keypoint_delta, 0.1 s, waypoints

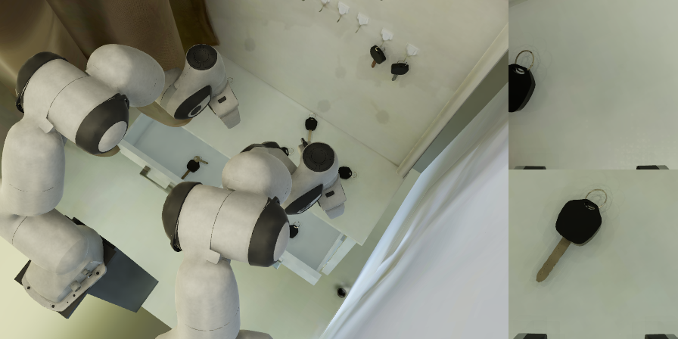R 171 1580 432, 11 99 5, 40 0 -92, 53. L -101 1573 661, 6 100 3, 53 0 -84, 49. Camera 1781, 0 96 29, 100 0 0

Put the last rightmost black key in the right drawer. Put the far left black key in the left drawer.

R520494535519499503494498486 L469498551499500493503500506
